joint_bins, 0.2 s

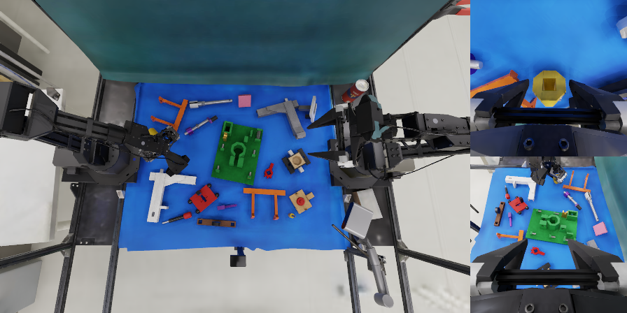R joints 0 -52 47 -1 40 1, 7 -198 299, 3 81 -59, 100 -2 2, 65. L joints 2 0 56 21 51 33, 65 297 25, 29 26 -92, -69 72 -1, 65. Camera -147 15 801, 21 -2 -98, 2 -100 2

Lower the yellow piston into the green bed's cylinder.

128 128 128 128 128 128 255 128 128 128 128 128 128 98
